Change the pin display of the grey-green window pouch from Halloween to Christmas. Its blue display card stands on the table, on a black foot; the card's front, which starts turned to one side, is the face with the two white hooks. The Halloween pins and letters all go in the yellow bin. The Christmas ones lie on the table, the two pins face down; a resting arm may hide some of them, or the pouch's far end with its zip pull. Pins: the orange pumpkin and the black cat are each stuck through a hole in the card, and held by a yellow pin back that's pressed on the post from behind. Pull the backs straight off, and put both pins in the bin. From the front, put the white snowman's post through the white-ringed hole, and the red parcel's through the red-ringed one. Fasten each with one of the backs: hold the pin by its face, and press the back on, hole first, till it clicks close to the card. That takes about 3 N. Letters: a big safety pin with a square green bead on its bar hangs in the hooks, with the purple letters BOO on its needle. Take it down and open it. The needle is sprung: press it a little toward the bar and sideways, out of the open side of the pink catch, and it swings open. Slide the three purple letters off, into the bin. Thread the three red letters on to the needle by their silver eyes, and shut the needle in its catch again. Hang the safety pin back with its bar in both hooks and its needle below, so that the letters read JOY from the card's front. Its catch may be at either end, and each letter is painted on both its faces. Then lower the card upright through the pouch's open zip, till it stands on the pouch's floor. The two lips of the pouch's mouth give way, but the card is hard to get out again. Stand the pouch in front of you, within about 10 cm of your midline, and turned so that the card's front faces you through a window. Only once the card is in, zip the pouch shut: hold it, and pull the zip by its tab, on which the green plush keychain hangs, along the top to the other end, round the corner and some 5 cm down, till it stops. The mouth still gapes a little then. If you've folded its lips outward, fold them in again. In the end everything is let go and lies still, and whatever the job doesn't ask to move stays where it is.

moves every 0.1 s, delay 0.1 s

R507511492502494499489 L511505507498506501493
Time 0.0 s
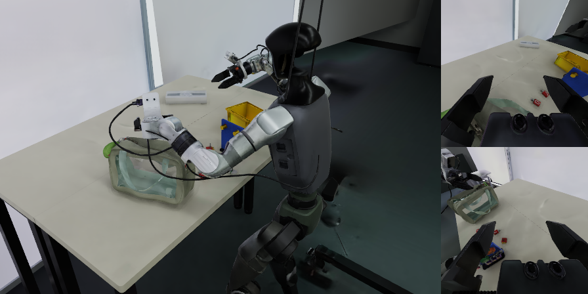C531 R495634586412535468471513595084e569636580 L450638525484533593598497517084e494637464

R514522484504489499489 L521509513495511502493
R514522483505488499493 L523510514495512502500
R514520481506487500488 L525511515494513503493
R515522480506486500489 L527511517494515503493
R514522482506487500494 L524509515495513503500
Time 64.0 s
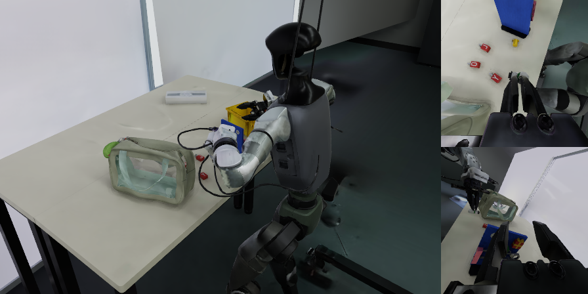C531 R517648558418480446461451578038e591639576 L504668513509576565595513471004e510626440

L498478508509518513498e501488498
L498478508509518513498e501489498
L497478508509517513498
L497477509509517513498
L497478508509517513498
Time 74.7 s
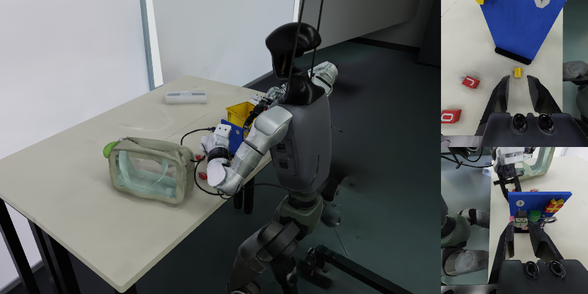C531 R524665556437545437430499571021e592619581 L507680538527567569593500463028e505652464

hold
hold
hold
hold
hold
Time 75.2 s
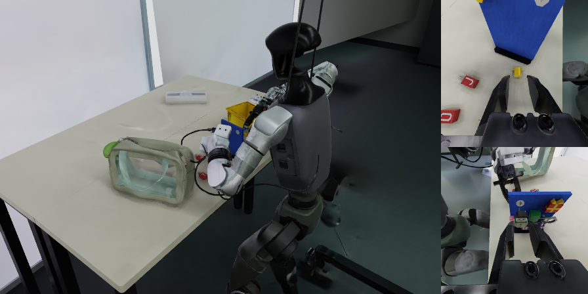C531 R524665556437545437430499571021e592619581 L507680538528567569593499463028e505652464

L502507503
L503513507
L503518509
L502519508
L502515508
L502511507
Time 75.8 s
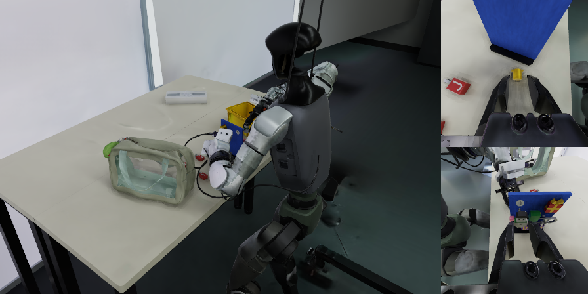C531 R524665556437545437430499571021e592619581 L509686541528567569593499464028e506654466

L501505505
L499502502
L499500501500499501478
L499500501500499501478
L500499501500500501489
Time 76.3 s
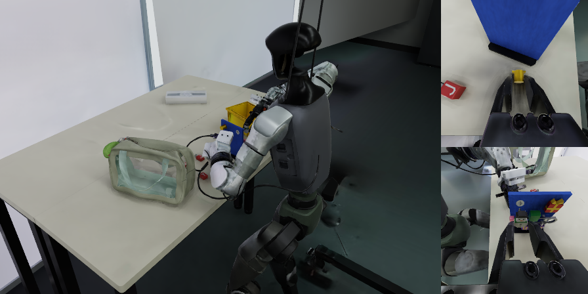C531 R524665556437545437430499571021e592619581 L509688542527567569593499464016e507655467

L500499500500500501493
L500500500499500500493
L500500500500500500493
L501485501500501500490
L501469501500502500490
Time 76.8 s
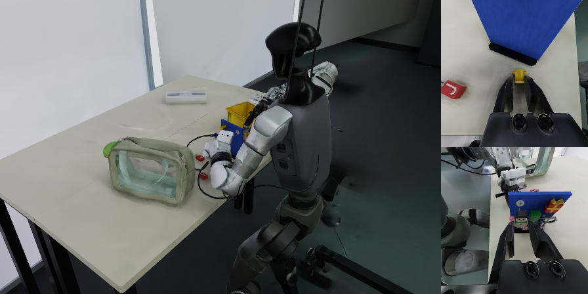C531 R524665556437545437430499571021e592619581 L509688542527567569593500464015e506654468

L501460501
L504463501500508499490
L506469502499513499490
L504478502499513499490
L505484502499513499490
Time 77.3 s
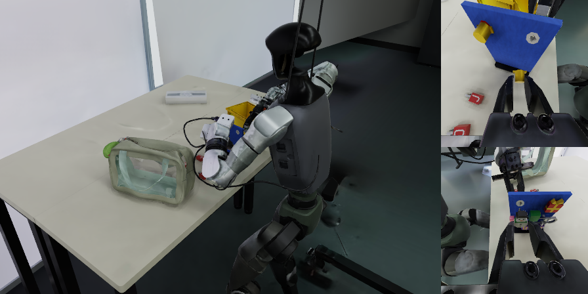C531 R524665556437545437430499571021e592619581 L510673544533567566589502454015e500650472

L505488501499513499490
L504487503499513500490
L502493501499508499490
L501494501499506499490
R499500500501501500490 L501494501500506499490
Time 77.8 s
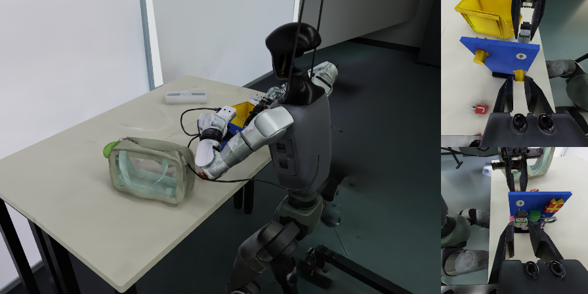C531 R524665556437545437430499571021e592619581 L512668545545568559579501439015e495645476

R499500499 L500492503500507500490
R499499499501502500490 L500492502500508500490
R499499499 L500491503500508500490
R499500500 L500493502500506499490
L499495502
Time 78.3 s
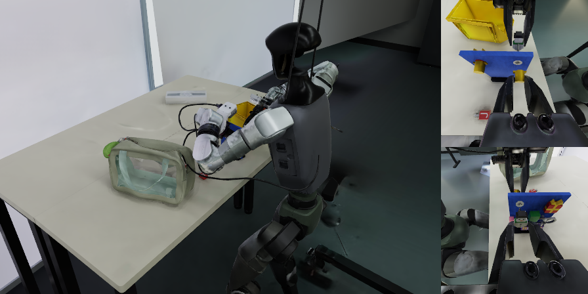C531 R524665556435546439431499572021e592619581 L513665546551568553571501430015e494642478

L499497501
L499497502
L499497502
L499497502
L499498501
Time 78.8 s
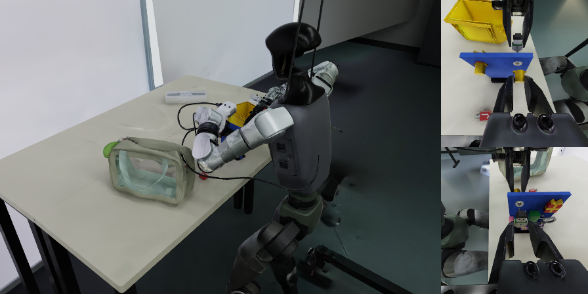C531 R524665556435546439431499572021e592619581 L513665546552568552570500429015e493642479

L499498501
L499498501
hold
hold
hold
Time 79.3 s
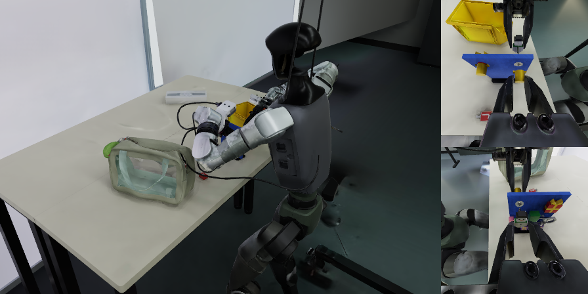C531 R523665556435546439431499572021e592619581 L513664546553567552570500429015e493642479

hold
R498499498499500501490 L502501503500499500490
R496498497 L505502505501498500490
R497499497 L505502505
R498499499 L505501503
R497499497 L503502501
R495499495 L502502500
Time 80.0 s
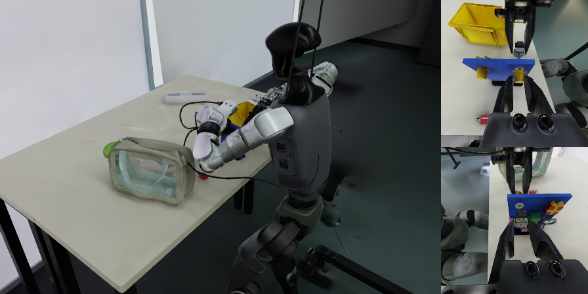C531 R523665555435545439431499573021e591620581 L514664548552567554572500430015e494642481

R493499493 L501502500
R493499493
R494499494
R494499495
R495499495
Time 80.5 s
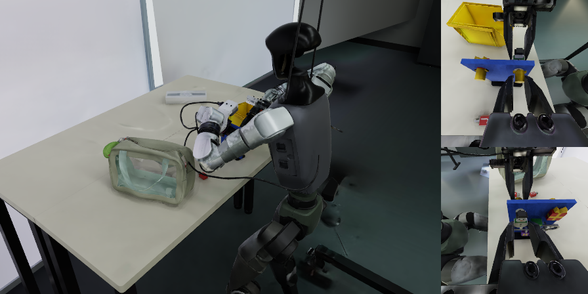C531 R520665553435545439431499573021e590621582 L515664548552567553571500430015e494643481

R495499495
R496498495 L503500500
R496497495499499501490 L505499501500501499490
R496497495 L506498502500502499490
R496496495499499502490 L506498502
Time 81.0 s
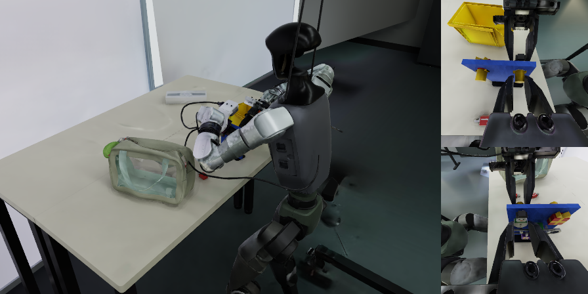C531 R519665551435545438431499572021e589621582 L515664548552567554572500430015e494643481

R497496497 L504498501
R497496497 L503499501
R497496498 L503499501
R497496498 L504499501
R497496498 L504499501
R497496497 L504499501
R497496498 L504499501
R497496498 L503499501
R499498499 L502499500
R500500500500500500490 L500500500500500500490
R500499500500500500518 L500500501500500500515
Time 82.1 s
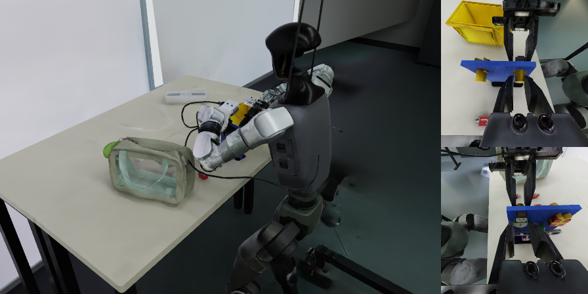C531 R518665550435545438431500572021e589622582 L515664548552567553572500430015e494643482

R500499499500500500518 L500500500500500500515
R500499499500500500513 L500500500500500500511
hold
hold
hold
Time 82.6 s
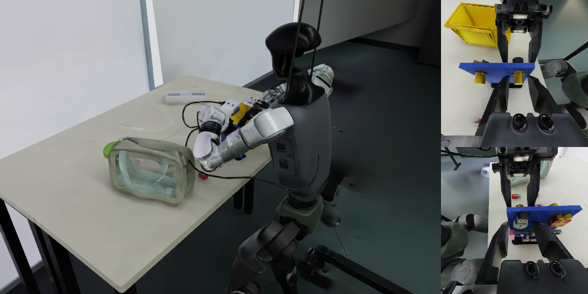C531 R518665550435545438431500572038e589621582 L516664549552567553571500430028e494642482

hold
R504496505 L491494492
R509494510 L483488484
R512491513 L483480494501500499500
R511491512 L489478507503501498500
R507493508 L494484512502500498500
R500499510500500500492 L495489509
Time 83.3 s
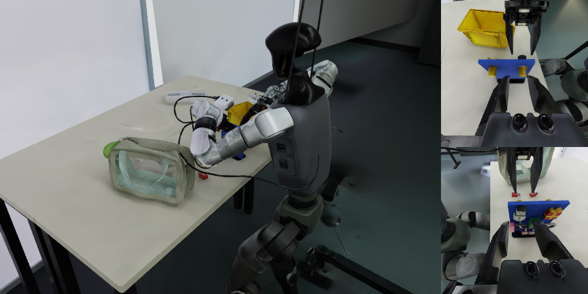C531 R522662554436546439431499572038e591618581 L511658547552566554571501429028e492639481

R495504512500500500492 L497491507500500498500
R493506514501501499495 L496492506
R494506513 L497494505
R496505511502500499500 L498494505501500499500
R496505510 L499495504
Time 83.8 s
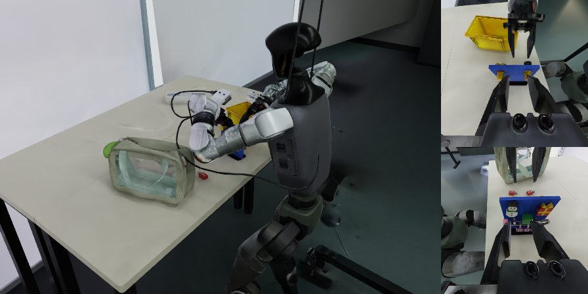C531 R521663558436546439431499572031e590620582 L509655550553565554571501429028e491637484

R496505509 L498495504
R496504509 L498494504
R496504509502500499500 L498495504501500498500
R497502506 L499497503
R499501504 L499497502
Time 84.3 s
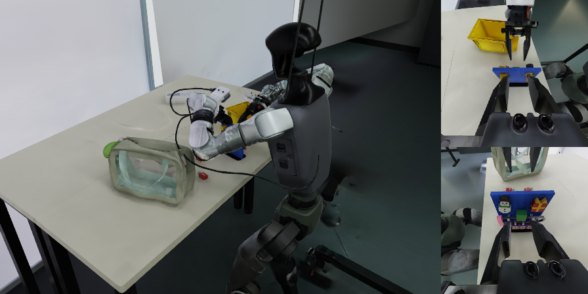C531 R519665561437548439430499572031e588621582 L509653552554565554571500429028e491636485

R500500502 L500498501
R499500502 L500498501
R499500502 L500498501
R499500502 L500498501
hold
hold
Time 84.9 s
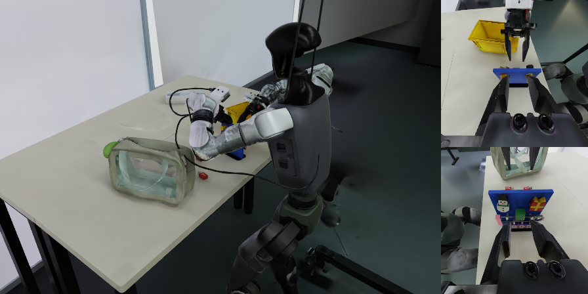C531 R519665562437548439430499572031e588622582 L509653552554564554571500429028e491636486

hold
hold
R493507493499499501500 L508508508
R487513487498499501500 L516517517499499501500
R487513487 L513520513
R492510493 L503519504496498501500
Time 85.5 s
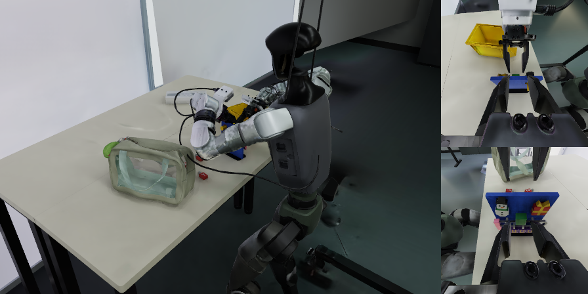C531 R516667559437546437429499571031e586624582 L513655555556563554570500428028e492637488

R497506497 L497512499497498501500
R499504498 L499507499
R501502500500500500478 L500505499
R501502499500500500478 L500504499
R501501499500500500488 L500504499
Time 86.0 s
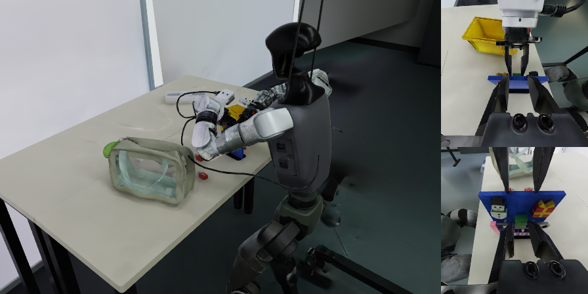C531 R514669558437547438430499571021e584626583 L513658556554564554571499430028e492638489

R501501499499500500490 L500504499
R501501499499500499490 L500504499
R501501499500500499490 L500504499
L500504499
L500503499
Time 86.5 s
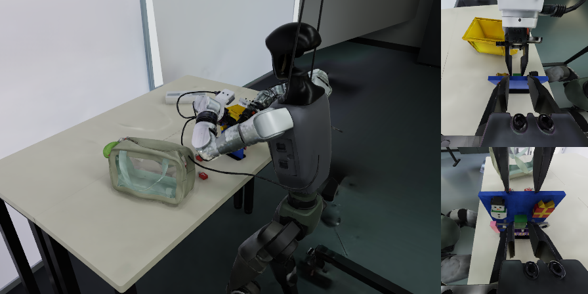C531 R514669558437546438430499571020e584626583 L513658556554564554571500430028e492639489

R501494500 L500503499
R501487500 L500503499
R500488500 L500503499
R498490500 L500503498
R499493502 L500503498
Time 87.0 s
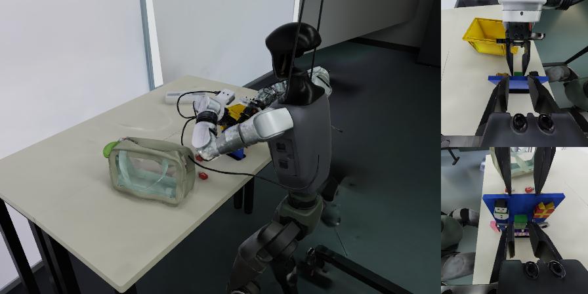C531 R515668558438549439430500571020e585624583 L513658556554564554571500429028e492639489

R500493503 L500503499
R506494509499500503490 L500503498
R511495514 L499503498
R515478518497500500490 L492492491505503502500
R514460519496499498490 L484480484512506504500
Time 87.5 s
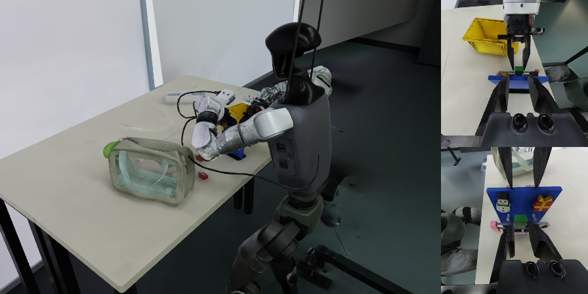C531 R519667561438549438430501571020e587623582 L513657556554564555571501429028e492639488

R507450512493499495490 L484475483516508506500
R500451500490498493490 L493471489518509506500
R497457495489498492490 L499473493517509506500
R494459492489498490490 L502476493517508506500
R490460490488498489490 L505477494517508506500
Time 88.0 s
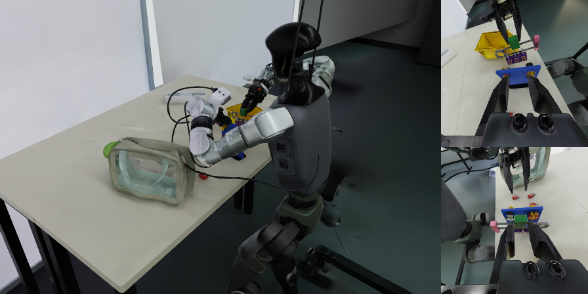C531 R521649563446548431428515568020e588614582 L508651550554558561564519425028e492638480

R490466490490498490490 L507479495515507505500
R486471487489499490490 L507479495515507505500
R483472485489499490490 L507480495516508505500
R482473484490499491490 L506481495515507505500
R489482492494500494490 L507478494517508506500
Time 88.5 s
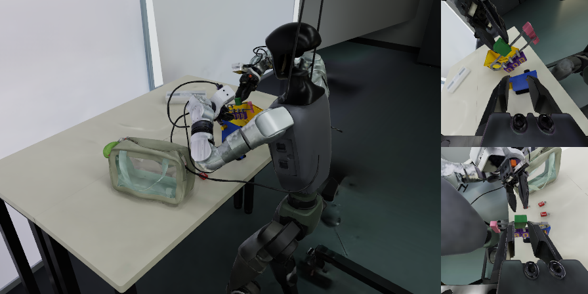C531 R516636557458546422429536560020e579612584 L511644548557549566554538425028e493640476

R495491498497501498490 L508477493518509507500
R498495500 L506482494514507506500
R498494500 L506484495514507506494
R498494500 L507485495515507506495
R498494500 L506486495514506505500
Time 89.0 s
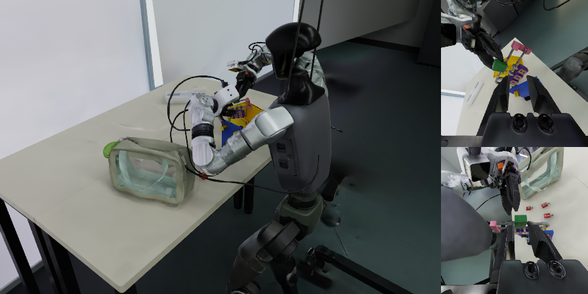C531 R514634555460546421431542559020e576611584 L514638546560540569543557430025e494642474

R498495500 L506487497515507506500
R498496500 L506488498518508507500
R499497500 L504492499514506505500
L503496499514507506495
L504498501516508507495e503505505
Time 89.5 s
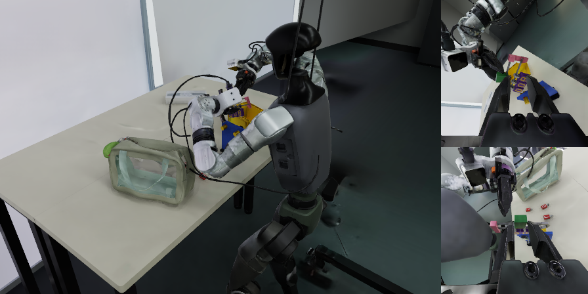C531 R514633556459545421431541559020e575611584 L516635545564530571532574440023e496645474

L505499502519509508494
L505501503520510508500
L504500501514507505500
L501500500507504503500
L500499498
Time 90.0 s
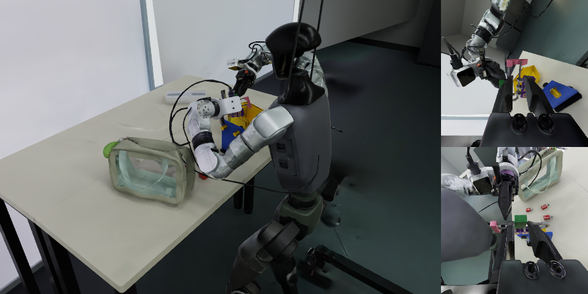C531 R514633556459545421430541559020e575611584 L518635547569520570519588456016e498648478

hold
L501498499
L501498499
L501498499
L501498499
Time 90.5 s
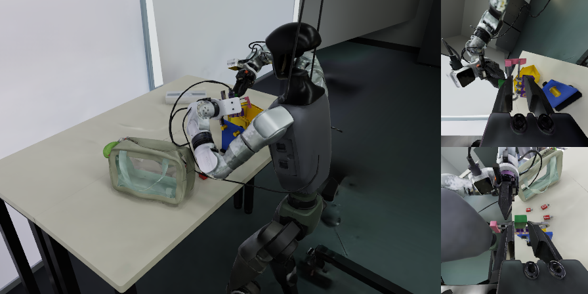C531 R514633556459545421430541559020e575611584 L518635546569520569518588457016e498648478

hold
hold
hold
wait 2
L507502506
L515505511500499501500
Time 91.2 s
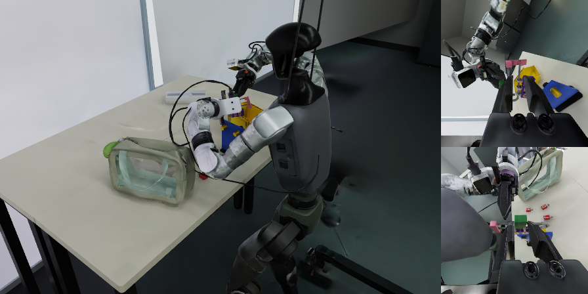C531 R514633556459545421430541559020e575611584 L518635546570519569518589457016e498648478

L516506513
L512505511
L506504506
L502502503
L501501501500500500484
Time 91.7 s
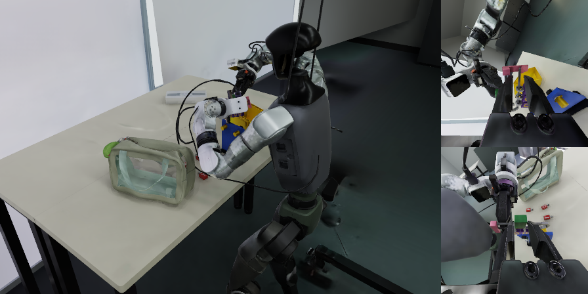C531 R514633555459545420430541559020e575611584 L523636550569520569517589457016e499650480

L501501501500500500484
L501501501500500500495
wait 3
L499498501497500496497
L498496502494499493497
L497496499496503492497
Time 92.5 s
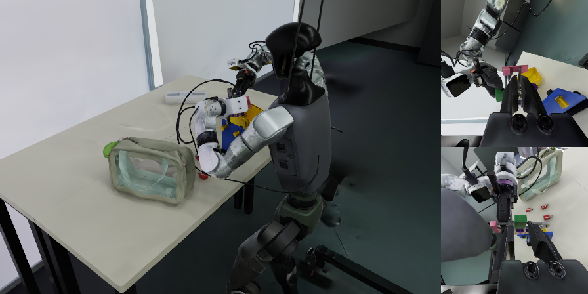C531 R514633556459545421431541559020e576611584 L523636551569520569518588456004e499650481

L496498496499507494497
L495499494502510496497
L495500493503510497497
L497500495502506498497
L498500497501503499497
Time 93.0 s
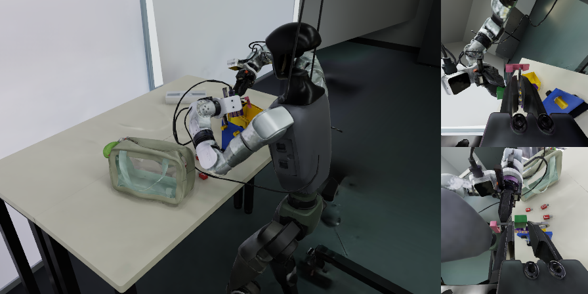C531 R514633556459545421431541559020e576611584 L521635549577515562520587454004e498649483

L501503498504500503497
L502506498508499507497
L503509498510499510497
L502509498511498512497e502502495
L502509498511498512497e502503494
